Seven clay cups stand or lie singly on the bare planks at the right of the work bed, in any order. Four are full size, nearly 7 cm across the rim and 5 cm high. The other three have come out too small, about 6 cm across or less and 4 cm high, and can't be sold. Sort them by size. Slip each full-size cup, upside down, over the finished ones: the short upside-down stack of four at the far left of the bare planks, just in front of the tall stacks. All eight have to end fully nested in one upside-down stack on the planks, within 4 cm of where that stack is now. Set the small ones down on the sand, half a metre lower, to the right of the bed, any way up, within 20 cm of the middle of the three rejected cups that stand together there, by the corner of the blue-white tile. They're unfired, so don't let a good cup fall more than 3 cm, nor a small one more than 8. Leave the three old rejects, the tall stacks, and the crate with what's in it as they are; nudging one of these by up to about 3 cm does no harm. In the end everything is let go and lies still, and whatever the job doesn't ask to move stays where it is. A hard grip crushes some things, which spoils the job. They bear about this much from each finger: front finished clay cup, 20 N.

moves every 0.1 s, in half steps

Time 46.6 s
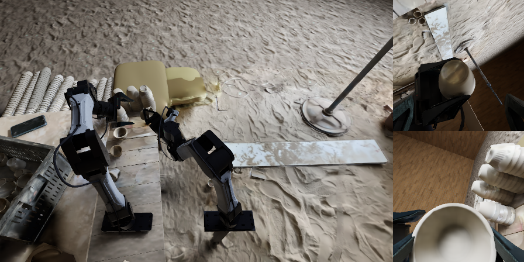C555 R443682402435493576520595526067 L429675395572559535495454588097

R501476498508502507500 L520474488496496483500
R501486498 L516478491497500486500
R500496500 L514480491498500489500
L514480491497500490500
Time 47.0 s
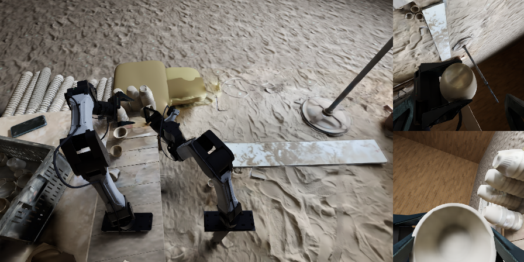C555 R443680402436489576517594528067 L430674395574557536492454588097

R498504499 L512484490498500493500
R498504499 L510486491
R498504499 L507492492
L504498495
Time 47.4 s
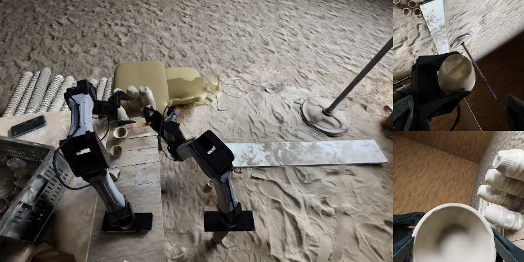C555 R443680402436489576517594528067 L431671394575555536491454588097

R498504499 L501504498
R498504499 L500504500
L499504502
L499504502
R498504499 L499504502
hold
L499504502
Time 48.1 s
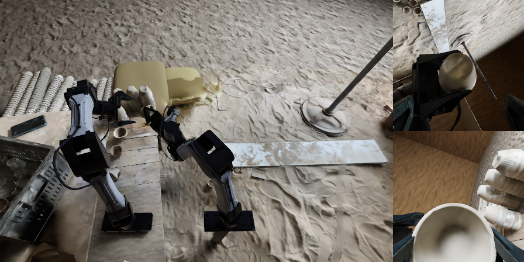C555 R443680402436489576517594528067 L432671394575555536491454589097

hold
L497504501
L497504501
L497504501
L497504501
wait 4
L518512513499498502500
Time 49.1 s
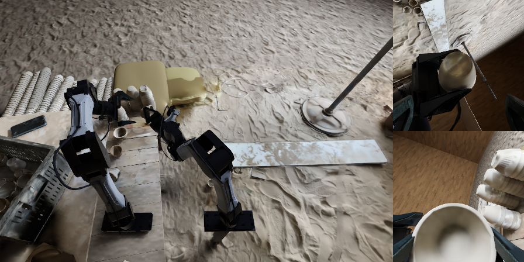C555 R443680402436489576518594528067 L432672394576555536491455589097

L537522525503496503500
L554530532503498503500
L558524533509498505500
L545510532510496506500
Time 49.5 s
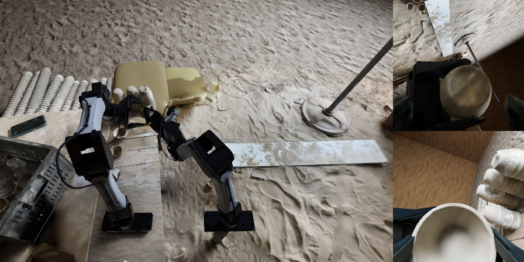C555 R443680402436489576518594528067 L441680396576556532492459591097

L533506530511496504500
L520502525509494504495
L512500520509496504495
L504494512507496503495
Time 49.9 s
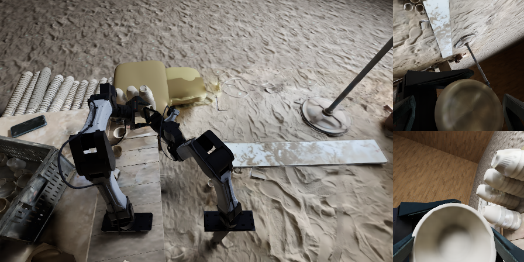C555 R443680402436489576518594528067 L445683398576556533492458591092

L500486511509498504495
L499484508509498504495
L500486506507498503495
L500486504507498503495
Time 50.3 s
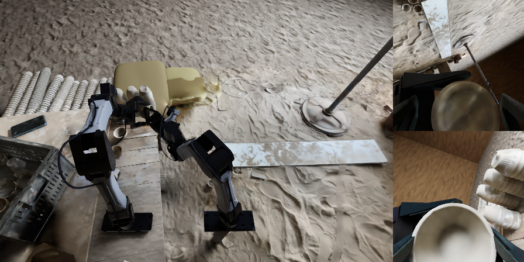C555 R443680402436489576518594528067 L445683399576556534491458590086

L501486503507498503495
L499486502507500503495
L499488502506500502495
L499494502502500501495
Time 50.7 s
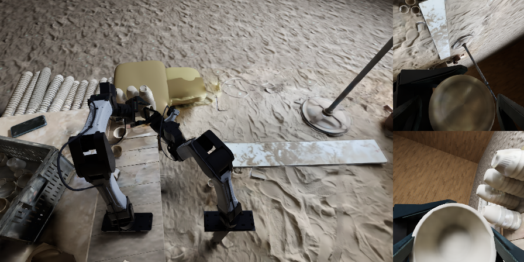C555 R443680402436489576518594528067 L446681399575556536491455589079

L499498502502500501495
L499498502502500501495
L499498502500500500495
L500498500500500500495
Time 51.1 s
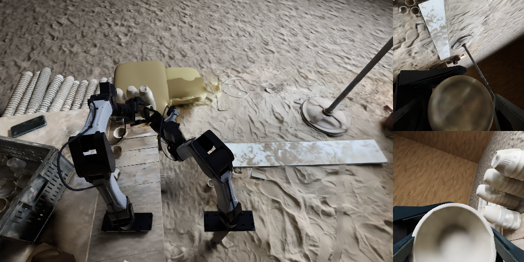C555 R443680402436489576518594528067 L445681399575556536491455589072

L500498500500500500495
L500498500500500500495
hold
hold
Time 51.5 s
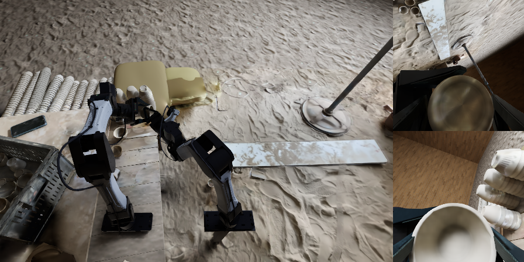C555 R443680402436489576518594528067 L445681399575556536491455589067

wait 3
L500498500500500500495
L500498500500500500495
hold
hold
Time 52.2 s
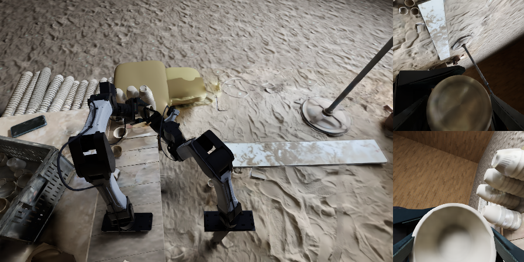C555 R443680402436489576518594528067 L445681399574556536491454589063

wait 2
L501500498498500499495
L501500498498500499495
L501500498498500499495
L500500500498500499508
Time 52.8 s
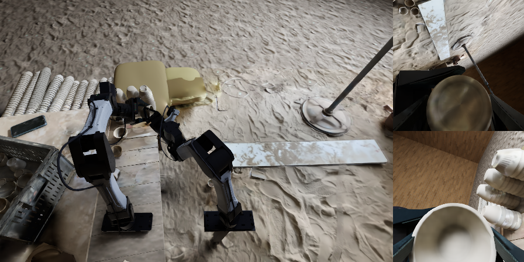C555 R443680402436489576518594528067 L445681399574556536491454589063

hold
hold
hold
hold
hold
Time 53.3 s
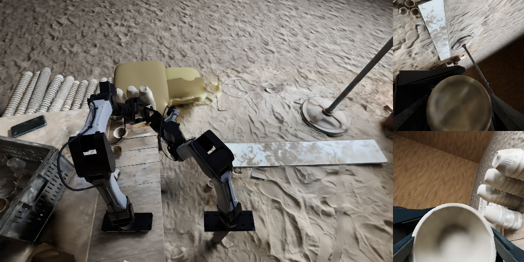C555 R443680402436489576517594528067 L445681399574557536492454589063

R500502500501500498522
R500502500501500498522
R500502500499500497513
L500502504
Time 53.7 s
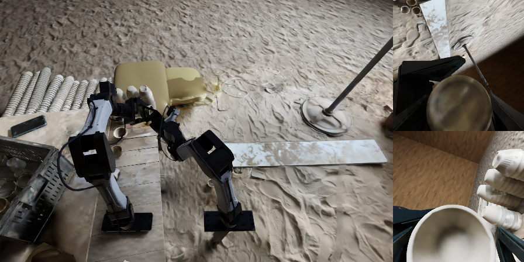C555 R443680402436489576518594528088 L445681399574557535491456589063

L500502504
L500502504
R513496483501500503500 L475510499504502501500
R526494465 L450516496505504504500
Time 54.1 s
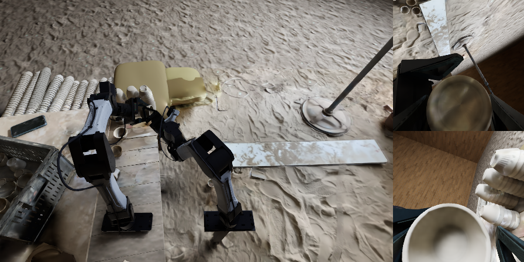C555 R444682401436491576519594527088 L445681399574557535492455589063

R559496437 L427522495513512522500
R583484418504500506500 L408524499519520539500
R592472417506500507500 L406518500528528556500
R586460426507498509500 L408524499530532567500
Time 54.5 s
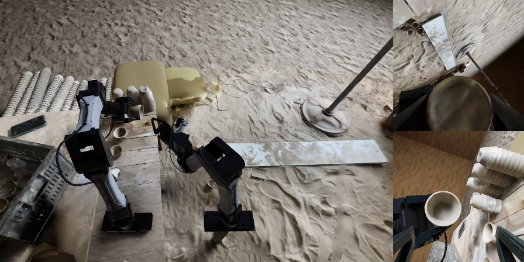C555 R455685388436495577522595524088 L432682401567564538506445583063

R572446453509498510500 L410532495528532573500
R556444470509498510500 L407534496527532575500
R530458484507498509500 L402532499529532575500
R512480490502496505500 L400528504530532578500
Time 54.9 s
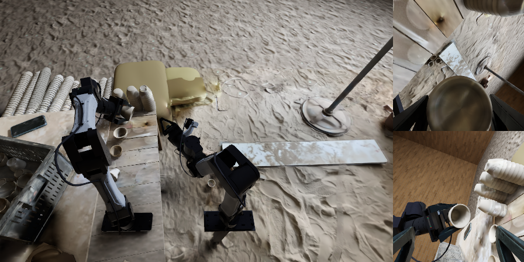C555 R464678384437489577519594529088 L420684401550577540536439571063

R503496493 L400524509532530579500
R505496493 L401516513536530580500
R506496496 L404512515538530581500
R506496496 L406500517541530582500
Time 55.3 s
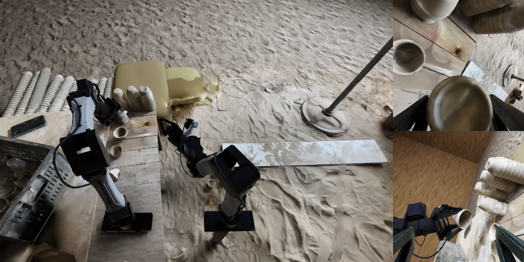C555 R464678384436489576518594529088 L410689403533583544560445558063

R504496495 L412492524545530584500
R501494496 L416488530547530584500
R501496498 L429488539547530584500
L440486545547530584500
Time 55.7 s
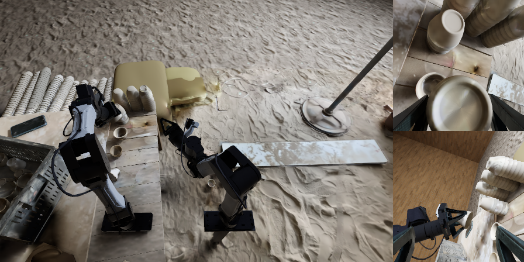C555 R464678383436489576517594528088 L400693405512582557586463536063

L452486548545528579500
L460484549544524575500
L473480548540520564500
L482478542536516557500
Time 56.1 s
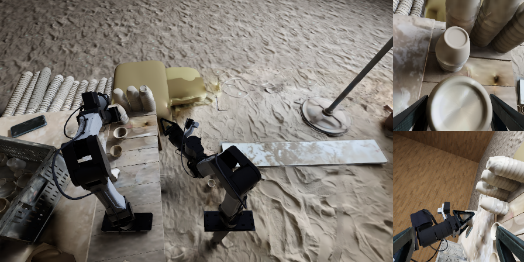C555 R464678383436489576517594528088 L397698409499575566597484520063

L483474534530510544500
L482474523525506535500
L483468517520502527500
L484466513516500521500
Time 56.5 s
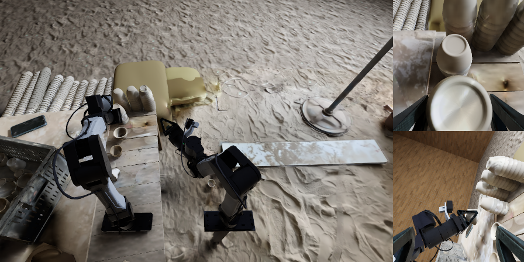C555 R464678383436489576517594528088 L397699411494571571599494514063

L488466510515498517500
L488468508514498514500
L489470506512498513500
L490472505510498512500
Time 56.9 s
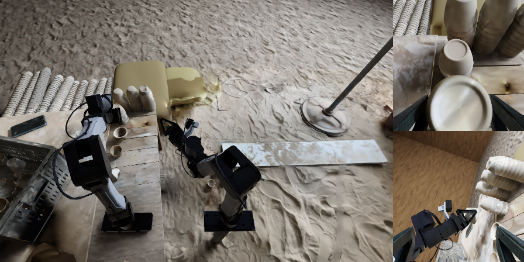C555 R464678383436489576517594528088 L396698412492569572599496514063

L492474503509498510500
L495482502508498507500
L496494500
hold
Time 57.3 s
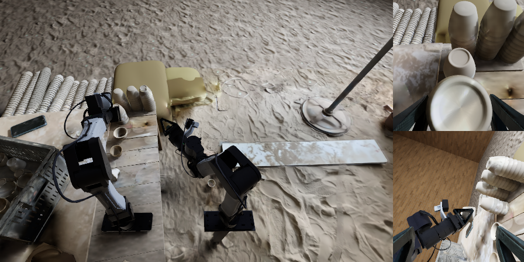C555 R464678383436489576517594528088 L395695412489565575599500515063

L500504500
hold
L500504500
L500504500
L500504500
L500504500
L502504501
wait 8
L501502524496500499500
L501502548
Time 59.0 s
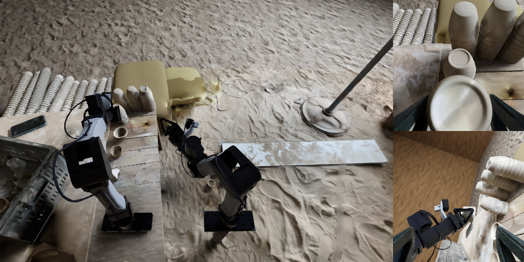C555 R464678383436489576517594528088 L395695414489565575599500514063

L495498580
L489496594
L486500582501498498500
L486506565
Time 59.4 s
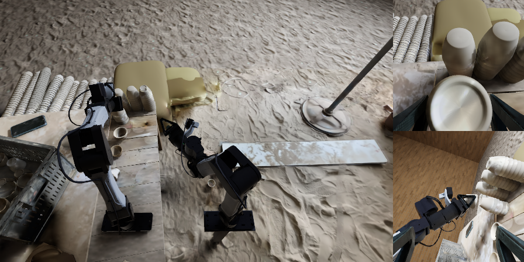C555 R464678383436489576517594528088 L395694429491564576599499512063

L485528535498496499500
L483540521500494500500
L486552508
L487556506
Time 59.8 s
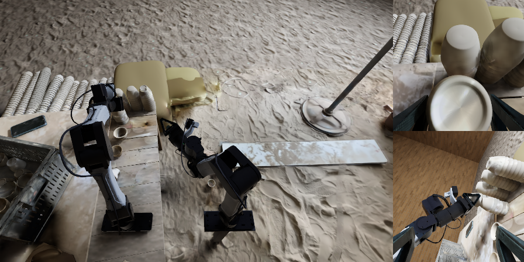C555 R464678383436489576517594528088 L394700432491565575599499513063

L489556502
L488550504500496500500
L489540502
L489532502
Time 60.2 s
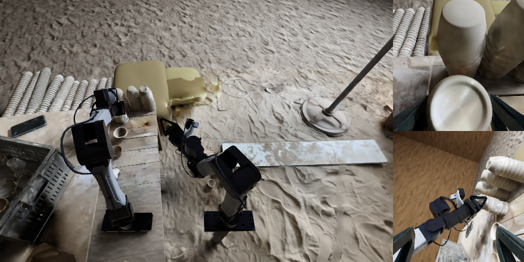C555 R464678383436489576517594528088 L394707432491566575599499513063

L489524500
L489518500
L489516500
L489514500
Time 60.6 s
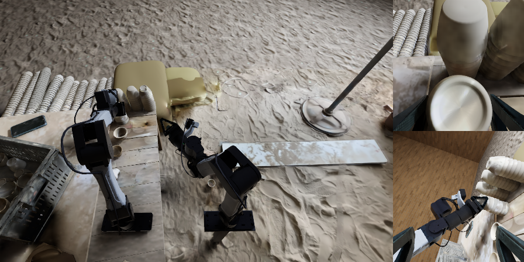C555 R464678383436489576517594528088 L394708432490565576599499513063

L492514499
L494510498
L496504499
hold
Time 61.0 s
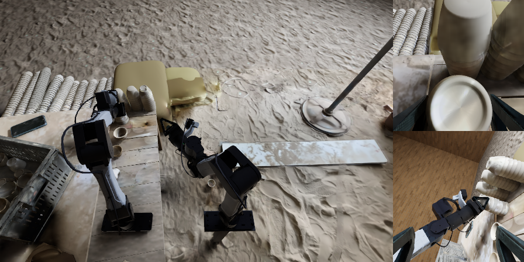C555 R464678383436489576517594528088 L393709432490565576599499514063

hold
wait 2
R481516499499496487500 L499502497498500499523
R461534500496492471500 L499502497498500499523
R433548502495484453500 L497492480494498498514
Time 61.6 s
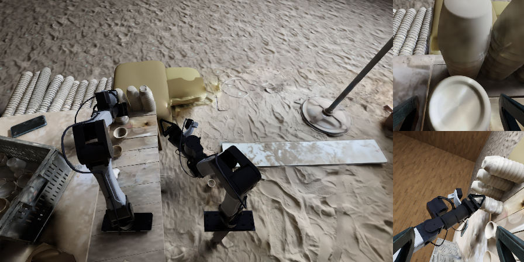C555 R463680384435494576524593527088 L393709432490565576599499514085

R410554506495478440500 L496482460492498499500
R390562501495472429500 L500456423486492497500
R386580497492470420500 L504422394483486494500
R390600492489470412500 L509378381479474492500
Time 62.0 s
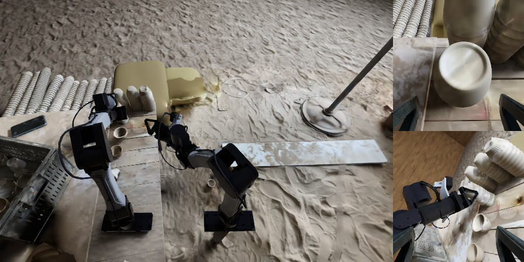C555 R448682386428513568546582533088 L394707422489571570598498518086

R395608488488472410500 L510360380473464492500
R405610481488472410507 L495372378468456490500
R411610474489472410508 L478384378465452491500
R423610471490474408505 L477404388467458492500
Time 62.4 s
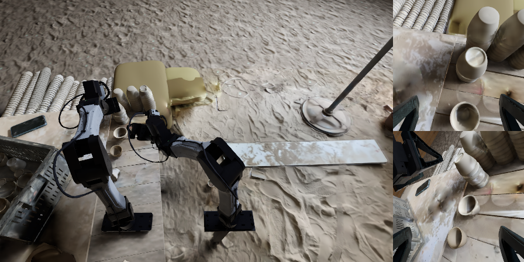C555 R430690385429541556568561541095 L391685410478577561593497537086

R432610465490476408500 L479416400469464492500
R442608456492476409500 L480432424478472496500
R451606449493476407500 L480444445484480498500
R460604442494478410500 L490472460486488497500
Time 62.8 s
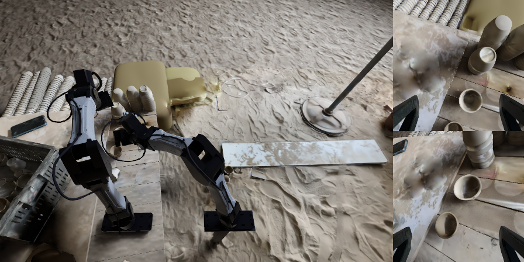C555 R417698381440564548578537550095 L388674403473580553588498548086

R469600437494480414500 L495488468488492498500
R480594435494482425500 L499502474490496498500
R489586438495486434500 L502502479492496499500
R499570457496492449500 L500498483494498500500
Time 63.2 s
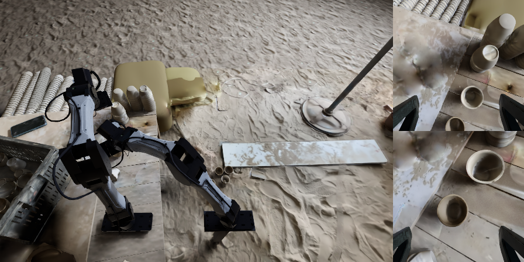C555 R407708372459581541579510560095 L387673401472582550586499550086

R502554473497496463500 L500498483494498500500
R510542485497498473500 L501496485
R512532490499500480500 L499492491
R511528489499502485500 L500490496
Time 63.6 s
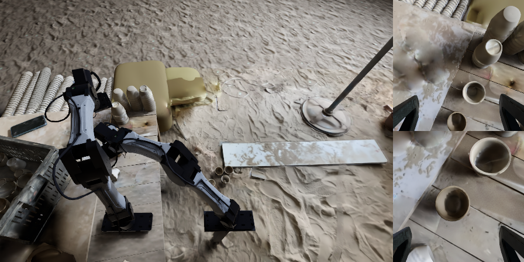C555 R407710371466585540579503561095 L387674399472584547586500551086

R505526491501502487500 L498490499
R503524493500502489500 L498494499
R499524491499500491500 L500496500
R501524492498500493500
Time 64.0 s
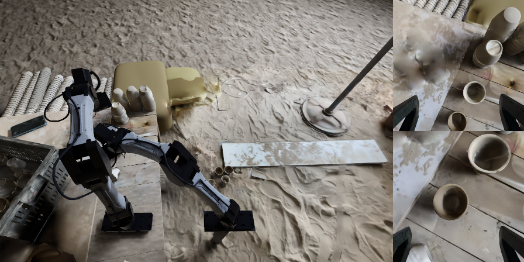C555 R408711370468586540579501561095 L387673399472583547586500551086

R503518493 L502496501
R503506499
hold
hold
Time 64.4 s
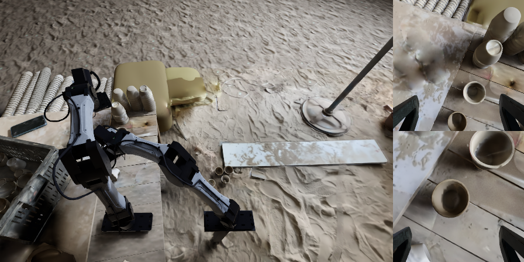C555 R408713369470587540579499562095 L387673399472583547586500551086

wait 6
R481514505508500507500
R462526511516500515500
R460556527516500515500
R463574540513502511500
